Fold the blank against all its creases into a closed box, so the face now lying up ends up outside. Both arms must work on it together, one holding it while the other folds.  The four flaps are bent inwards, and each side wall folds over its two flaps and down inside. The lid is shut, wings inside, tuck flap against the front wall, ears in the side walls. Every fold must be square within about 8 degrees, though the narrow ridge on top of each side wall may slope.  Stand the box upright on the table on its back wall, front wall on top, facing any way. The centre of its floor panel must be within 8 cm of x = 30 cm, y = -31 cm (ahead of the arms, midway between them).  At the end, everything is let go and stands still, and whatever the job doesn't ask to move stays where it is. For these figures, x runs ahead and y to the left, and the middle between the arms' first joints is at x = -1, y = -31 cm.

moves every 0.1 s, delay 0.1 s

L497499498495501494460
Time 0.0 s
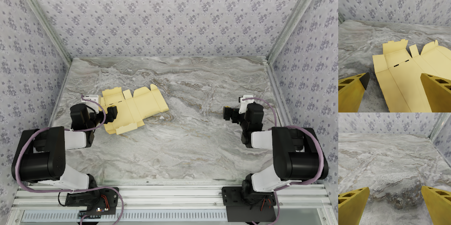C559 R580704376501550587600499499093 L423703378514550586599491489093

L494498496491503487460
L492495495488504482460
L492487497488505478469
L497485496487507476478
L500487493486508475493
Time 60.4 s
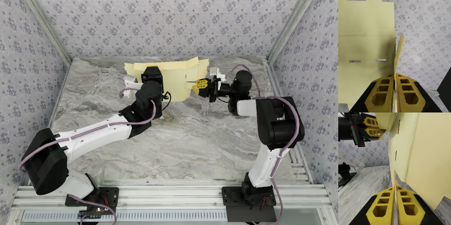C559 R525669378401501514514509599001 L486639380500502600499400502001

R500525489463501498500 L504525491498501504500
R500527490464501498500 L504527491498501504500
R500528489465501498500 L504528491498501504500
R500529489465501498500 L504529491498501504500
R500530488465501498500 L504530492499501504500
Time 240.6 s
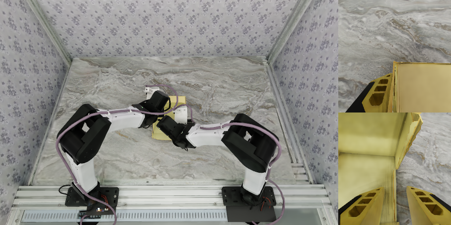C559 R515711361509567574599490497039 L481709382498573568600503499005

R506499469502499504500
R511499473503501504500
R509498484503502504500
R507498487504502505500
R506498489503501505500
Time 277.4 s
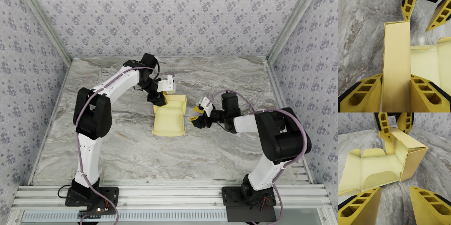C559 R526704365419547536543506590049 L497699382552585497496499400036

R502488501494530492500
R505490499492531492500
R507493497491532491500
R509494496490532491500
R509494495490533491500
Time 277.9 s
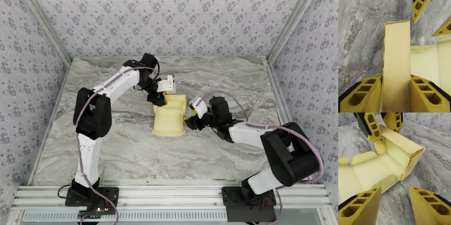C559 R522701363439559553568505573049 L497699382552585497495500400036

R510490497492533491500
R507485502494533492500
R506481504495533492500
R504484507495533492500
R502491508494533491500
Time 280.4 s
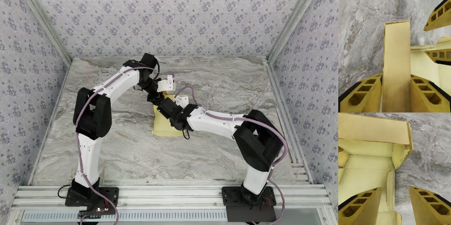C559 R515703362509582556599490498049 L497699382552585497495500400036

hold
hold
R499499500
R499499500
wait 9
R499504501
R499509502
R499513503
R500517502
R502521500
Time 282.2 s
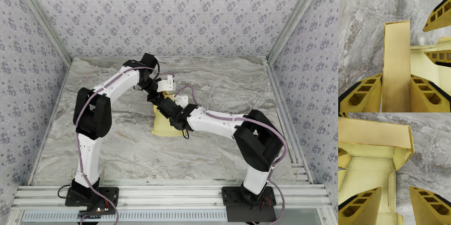C559 R514702363508581558600492499049 L497699382552585497495500400036

R504525499497501498500
R505527498497501497500
R505528498497501497500
R506526498497501497500
R506522498497501497500
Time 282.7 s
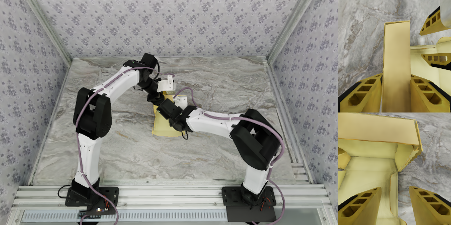C559 R514705364507581558600492499049 L497699382552585497495500400036

R506518498497501498500
R506517497497500498500
R506517497497500497500
R505517496497500497500
R504515497497500498500
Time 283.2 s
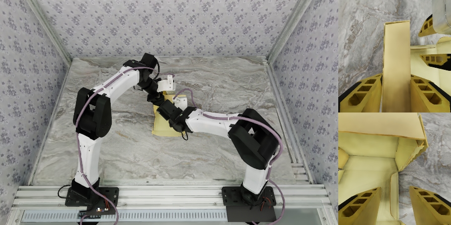C559 R514707364507581558600492499049 L497699382552585497495500400036

R504510498
R502504499
hold
hold
hold
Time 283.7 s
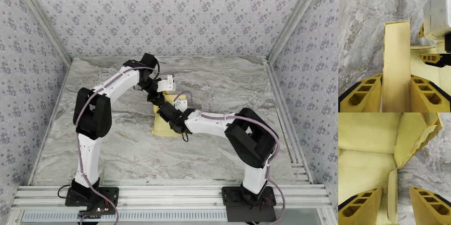C559 R515710363509582557599490499049 L497699382552585497495500400036

hold
hold
hold
hold
hold
R500500500500500499475
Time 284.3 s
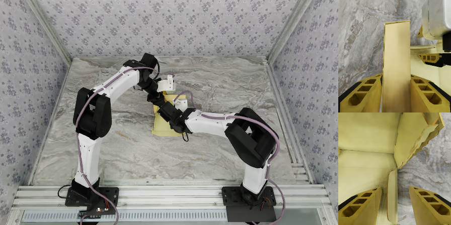C559 R515710363508582556600490499049 L497698382552585497495500400036

R500500500500500499475
R500500500500500499487
hold
hold
hold
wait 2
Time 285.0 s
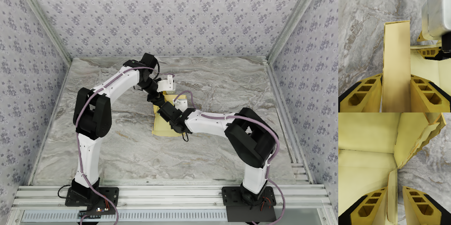C559 R515711363509582556600490499024 L497698382552585497495500400036

R500498500500500500487
R500498500500500500487
R500498500500500500493
hold
R500498500
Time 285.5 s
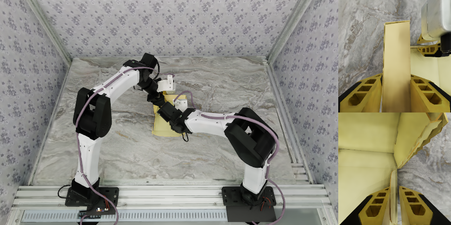C559 R515711363509583556599490499012 L497698382552585497495500400036

R499498500
R499498501
R499498501
R499498501501500501488
R499498501501500501488
R499498501
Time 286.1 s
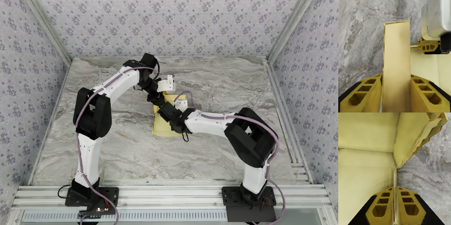C559 R515711363509583555599490499002 L497698382552585497495499400036

R499498501
R498498501
R499498501
R499498501501500501537
R498498501501500501537
R499498501501500501524
R499498501
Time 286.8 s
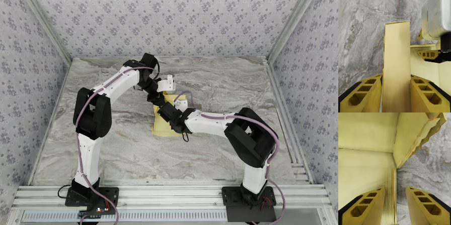C559 R515711363509583555599489499036 L497698382552585497496499400036

R499498501
R499498501
R498490501
R497482501
R497474501
R497467500
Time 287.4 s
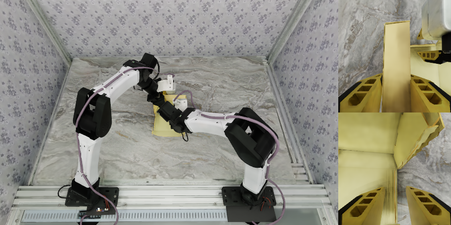C559 R515710363509582556599490499036 L497698382552585497495499400036

R500474498
R502484496
R505494494498501497500
R505498494497501497500
R504497496
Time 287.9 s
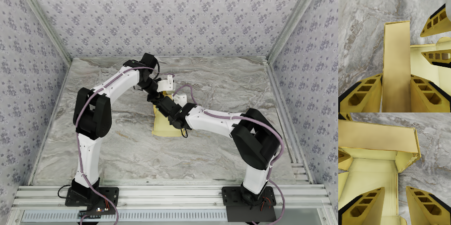C559 R513703364508582557600491499036 L497698382552585497495500400036

R502496498
R502497498
R502499498
R502500499
hold
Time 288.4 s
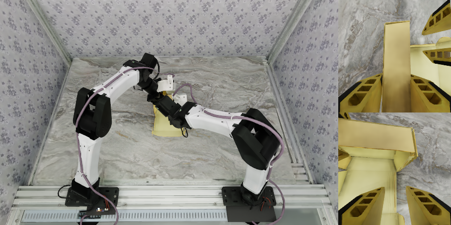C559 R514702364509583556599490499036 L497698382552585497495500400036

hold
hold
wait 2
R501505502501500505500
R504510503501501510500
R503516500501500509495
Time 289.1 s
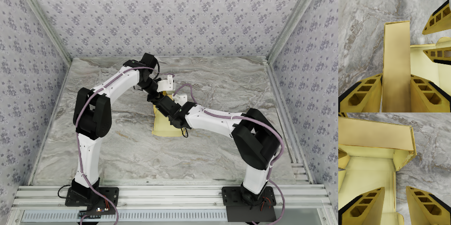C559 R514702363510583555599490498036 L497698382552585497495500400036

R503521499500500507495
R498523499500499505500
R497524498499499505500
R498522498499499503480
R499520497498499502480
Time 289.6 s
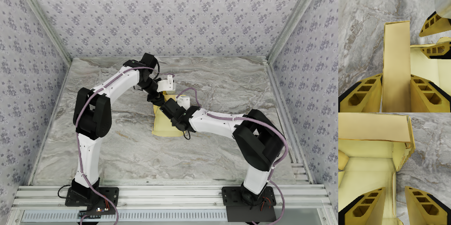C559 R515706364505582558600496497028 L497698382552585497495500400036

R500518497498499502490
R501518496497499501500
R502519495497499500500
R502518495496499500500
R502516496497499500500
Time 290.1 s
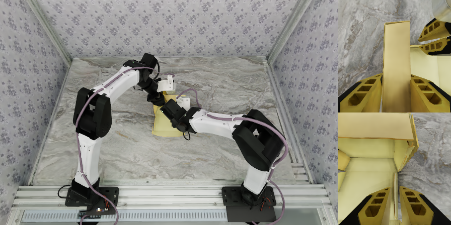C559 R515706364503581558600498497013 L497698382552585497495500400036

R501512498
R501509499498500500487
R501505500499500499487
hold
hold
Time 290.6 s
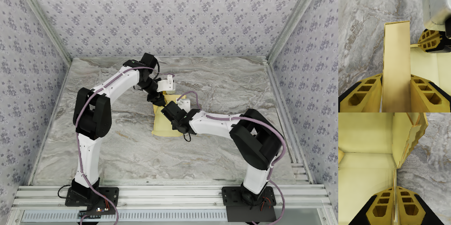C559 R515710363503583556600498498001 L497698382552585497495500400036

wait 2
R499501500500500500537
R499501500500500500537
R500500500500500500523
R500496501
R500495501
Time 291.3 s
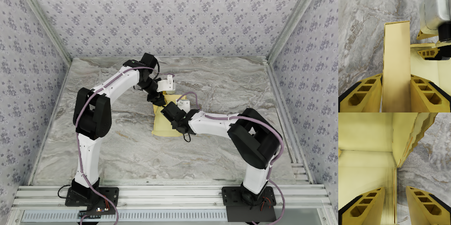C559 R515712363503583555600498498036 L497698382552585497495500400036

R500495501
R499487501
R499478501
R499470501
R498462502
R498464503
R499472501
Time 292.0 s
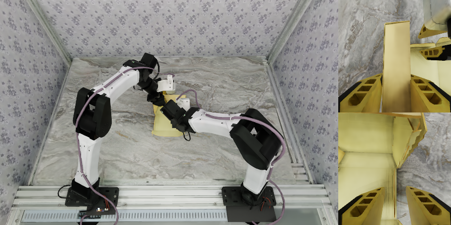C559 R515708363503583555600497498036 L497698382552585497495500400036

R501482499
R502486499
R501486500
R500485501
R499486502
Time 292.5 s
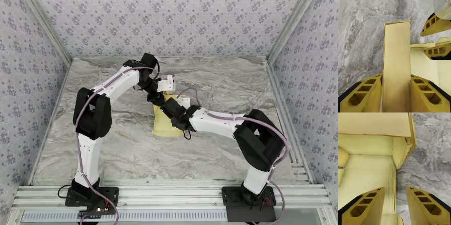C559 R515705362504584555600497498036 L497698382552585497495500400036

R498488502
R499494501
hold
hold
hold
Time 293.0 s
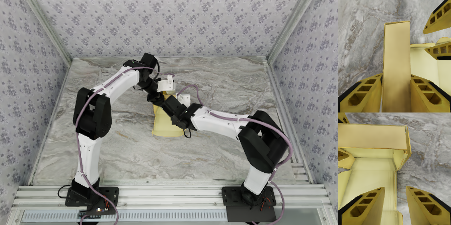C559 R515702363502583556600499498036 L497698382552585497495500400036

hold
R502500489499500500500
R504500479497500500500
R506500469496500500500
R508503462495500500500
R509509467494500499500
R509516472494501499500
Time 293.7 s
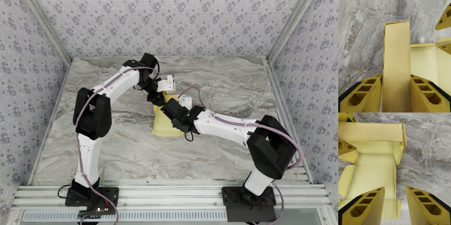C559 R515698357501583556600500498036 L497698382552585497495500400036

R507521477495501499500
R506521480495501499500
R503520482497500499500
R502517486
R502518486
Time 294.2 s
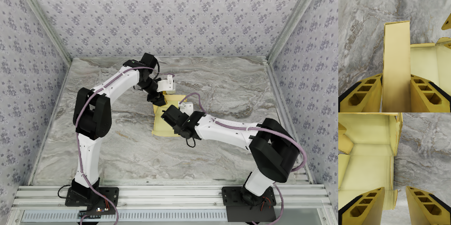C559 R517702351502585553600499498036 L497698382552585497495500400036

R501516488
R500513492
R500513493500501501495
R500514493500501501495
R501515493
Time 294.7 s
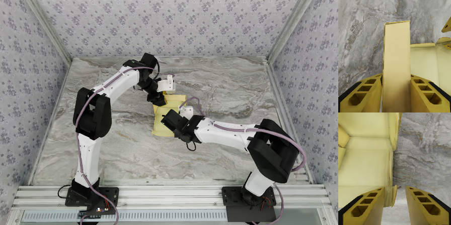C559 R517705349502585552600499498034 L497698382552585497495500400036

R502514493
R502512495
R501511495
R501511495
R502511495
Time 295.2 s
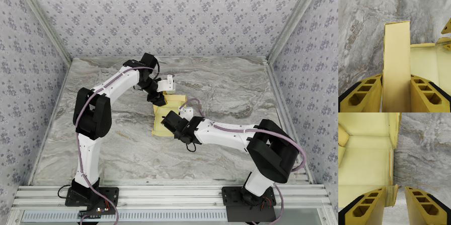C559 R517706348502585552600499498032 L497698382552585497495500400036

R502510496
R501506498
R500504500
R500503500
R501503500
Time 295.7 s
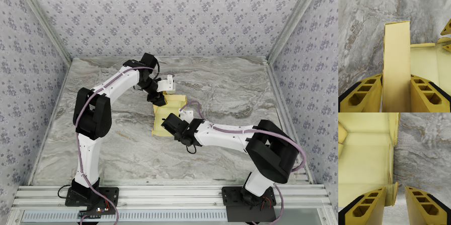C559 R517707347501585552600500497032 L497698382552585497495500400036

R502504500
R502504499
R502502500
hold
hold
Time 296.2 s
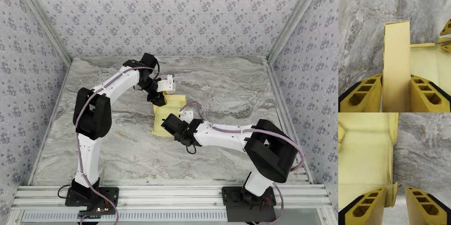C559 R517708347502586552600499497032 L497698382552585497495500400036

hold
R500500500500500500490
R499500500500500500490
R499500500500500500494
R498500500
R498499500500500500488
R498499500500500500489
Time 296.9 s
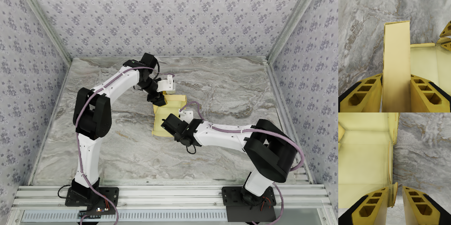C559 R517708347502586552600499497020 L497698382552585497495500400036

R498498500500500500494
R498498501
R498498501
R498498501
R498497501500500501488
R498497501500500501488
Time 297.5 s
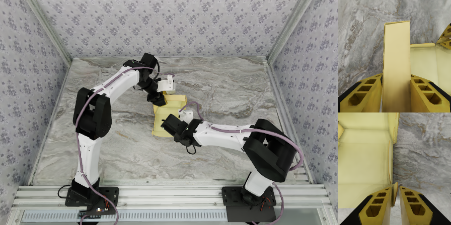C559 R517709347502586551600499498007 L497698382552585497495500400036

R498497501
R498497501
R498498501
R498498501
R498499501501500501537
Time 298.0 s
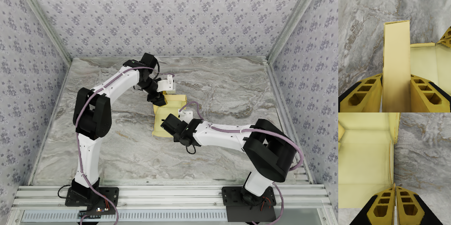C559 R517708347503586551600498498000 L497698382553585497496500400036

R498499501501500501537
R499499501500500501524
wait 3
R499492500
R499485500
R499478499
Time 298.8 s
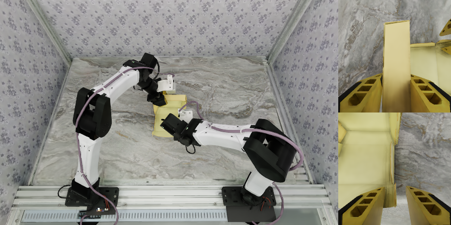C559 R516708347502586552600499497036 L497698382553585497495500400036

R502475498
R505480496
R506486495
R507492495
R506494495
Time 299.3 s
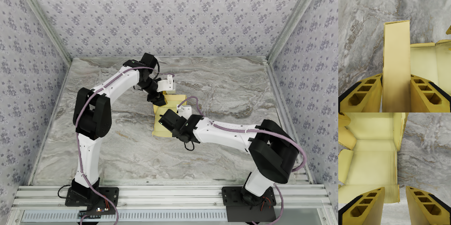C559 R515702348501585552600500497036 L497698382553585497495500400036

R504494497
R502496498
hold
hold
hold
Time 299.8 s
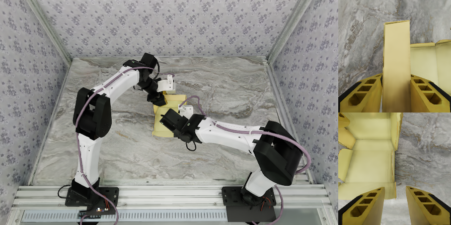C559 R516700347502585552600500497036 L497698382553585497495500400036

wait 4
R500498511508500500507
R500496523516500500507
R501494533523500500500
R503494539527501499500
R502493533522501499500
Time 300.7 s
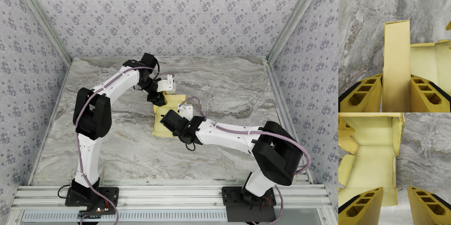C559 R515701351500580560600501498042 L497698382553585497495500400036

R503493534523501500500
R503497532522501499500
R506502529521502497500
R504501524516502497500
R503503522514502497500
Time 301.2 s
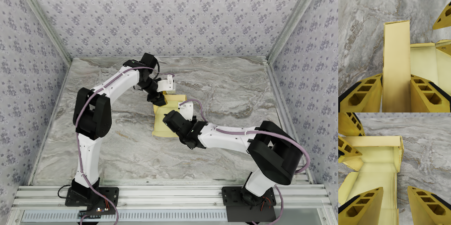C559 R515699360498565576600503500042 L497698382553585497495500400036

R505505519513502497500
R507508517512502496500
R508509516511502496500
R507508516511503497500
R507507516511503497500
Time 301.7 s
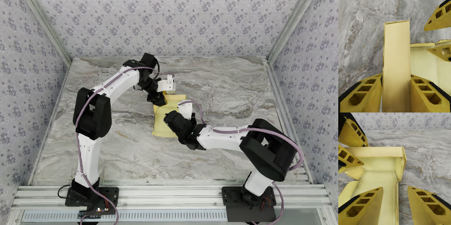C559 R514699365498555584600503501042 L497698382553585497495500400036

R507507513510503497500
R508507510507503497500
R508506507505503497500
R509507506504503497500
R509508504503503496500
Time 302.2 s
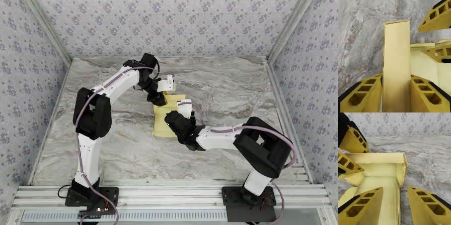C559 R514698367497549587600504501042 L497698382553585497495500400036

R510510504502503496500
R509509502501502496500
R505504502
hold
hold
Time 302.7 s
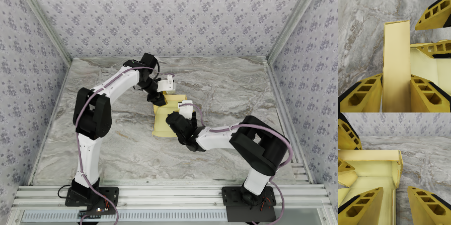C559 R516701368501548588600500499042 L497698382553585497495500400036

hold
hold
hold
R500504506
R501506513
R500506518
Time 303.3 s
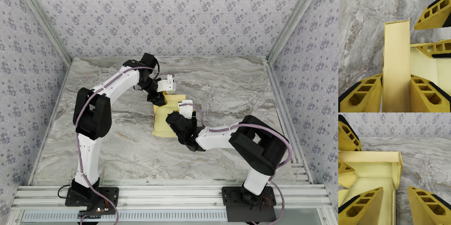C559 R516700369501547588600500498042 L497698382553585497495500400036

R496503521
R490496516501497504500
R486492517502496505500
R485491516502496505500
R485492514501496505500
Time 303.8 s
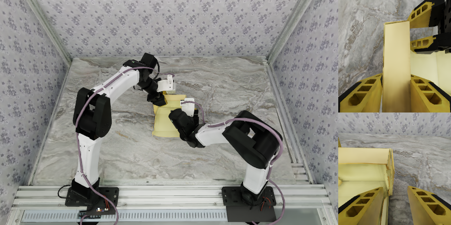C559 R520705374506547588600496495042 L497698382553585497495500400036

R486493513501496505500
R486493513501496505500
R487493514501496505500
R487493512501496504500
R487492509501496504476
